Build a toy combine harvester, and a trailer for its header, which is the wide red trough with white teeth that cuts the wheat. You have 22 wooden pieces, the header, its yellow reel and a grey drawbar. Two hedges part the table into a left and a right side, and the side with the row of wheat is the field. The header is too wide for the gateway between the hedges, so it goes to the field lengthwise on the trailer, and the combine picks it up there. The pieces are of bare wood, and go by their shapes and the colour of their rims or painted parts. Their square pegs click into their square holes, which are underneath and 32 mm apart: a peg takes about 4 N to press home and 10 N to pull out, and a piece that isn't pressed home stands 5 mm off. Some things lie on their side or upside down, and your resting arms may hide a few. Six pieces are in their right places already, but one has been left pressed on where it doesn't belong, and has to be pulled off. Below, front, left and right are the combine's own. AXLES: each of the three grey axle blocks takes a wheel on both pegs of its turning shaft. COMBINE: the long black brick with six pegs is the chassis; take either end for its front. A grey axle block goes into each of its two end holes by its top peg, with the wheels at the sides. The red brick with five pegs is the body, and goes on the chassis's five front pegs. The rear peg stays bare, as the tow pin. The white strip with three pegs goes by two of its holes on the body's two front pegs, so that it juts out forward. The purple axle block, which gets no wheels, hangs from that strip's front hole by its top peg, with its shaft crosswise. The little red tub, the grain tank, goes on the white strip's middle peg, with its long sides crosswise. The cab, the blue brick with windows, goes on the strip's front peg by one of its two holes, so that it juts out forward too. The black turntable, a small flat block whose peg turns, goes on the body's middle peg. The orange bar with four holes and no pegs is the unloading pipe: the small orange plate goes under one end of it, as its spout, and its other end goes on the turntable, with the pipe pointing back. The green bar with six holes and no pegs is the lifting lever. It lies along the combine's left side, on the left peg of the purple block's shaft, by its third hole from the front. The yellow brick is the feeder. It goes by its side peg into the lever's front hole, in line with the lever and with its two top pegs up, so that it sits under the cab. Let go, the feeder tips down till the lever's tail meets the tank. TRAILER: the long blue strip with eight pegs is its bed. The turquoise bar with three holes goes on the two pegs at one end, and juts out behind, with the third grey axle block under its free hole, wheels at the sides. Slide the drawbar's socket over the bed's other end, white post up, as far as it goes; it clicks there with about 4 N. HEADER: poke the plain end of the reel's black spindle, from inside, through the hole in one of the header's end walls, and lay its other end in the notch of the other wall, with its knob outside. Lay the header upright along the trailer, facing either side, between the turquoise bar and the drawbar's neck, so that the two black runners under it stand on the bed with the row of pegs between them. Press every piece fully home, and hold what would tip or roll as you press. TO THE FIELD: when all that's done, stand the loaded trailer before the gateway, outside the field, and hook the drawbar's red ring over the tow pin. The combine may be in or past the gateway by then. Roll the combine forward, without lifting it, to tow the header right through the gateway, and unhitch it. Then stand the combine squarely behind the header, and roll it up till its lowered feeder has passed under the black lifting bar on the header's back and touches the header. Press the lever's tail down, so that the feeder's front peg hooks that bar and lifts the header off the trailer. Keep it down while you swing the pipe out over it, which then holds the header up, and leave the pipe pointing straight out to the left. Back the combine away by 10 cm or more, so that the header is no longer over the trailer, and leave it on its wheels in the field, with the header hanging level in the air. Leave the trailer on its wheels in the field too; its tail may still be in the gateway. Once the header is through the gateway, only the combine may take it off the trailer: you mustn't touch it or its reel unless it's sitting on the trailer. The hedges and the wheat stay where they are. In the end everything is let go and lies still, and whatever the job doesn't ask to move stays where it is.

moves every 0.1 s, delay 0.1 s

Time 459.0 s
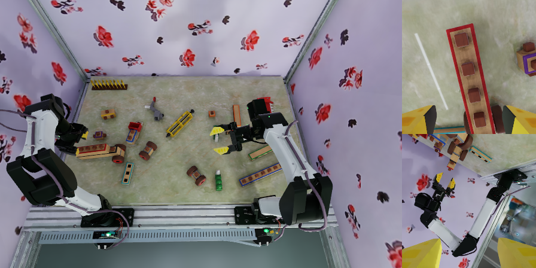C561 R511669338408539492526544414048 L380698347498600501514500599057

L493519502498487499500
L494520501498489499500
L494521501498491499500
L494520501498491499500
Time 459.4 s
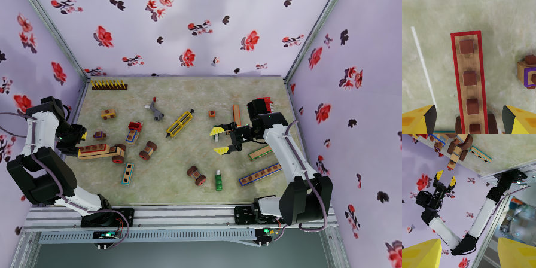C561 R511669338408539492526544414048 L379700347497600501506499600057

L494520501497492499500
L494518501497492499500
L495516500497494499500
L496513499497495499500
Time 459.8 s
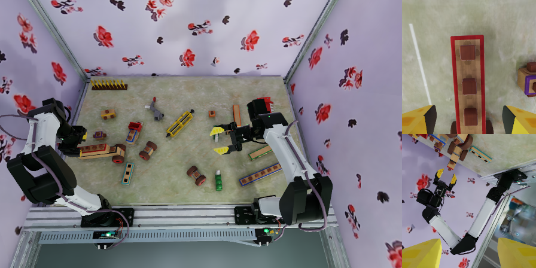C561 R511669338408539492526544414048 L378703348497600502501498600057

L496512499497496498500
L496511499497497498500
L496511498497497498500
L497511498497497499500
